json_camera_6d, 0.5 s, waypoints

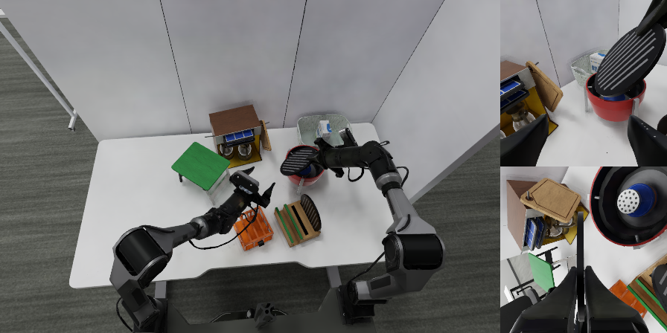R 197 -27 938, -55 0 83, 57 73 38, 6. L 37 38 956, 56 -52 64, 78 59 -21, 77. Camera 1035, 0 -51 -86
{"right": {"position": [0.197, -0.027, 0.938], "rotation": [0.608, -0.685, 0.402, 0.569, 0.728, 0.382], "gripper": 0.006}, "left": {"position": [0.037, 0.038, 0.956], "rotation": [0.274, -0.619, -0.736, 0.779, 0.591, -0.208], "gripper": 0.077}}

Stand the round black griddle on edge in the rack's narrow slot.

{"right": {"position": [0.190, 0.037, 0.906], "rotation": [0.331, -0.916, 0.227, 0.850, 0.394, 0.349], "gripper": 0.000}, "left": {"position": [0.029, 0.050, 0.966], "rotation": [0.178, -0.655, -0.734, 0.859, 0.467, -0.208], "gripper": 0.078}}
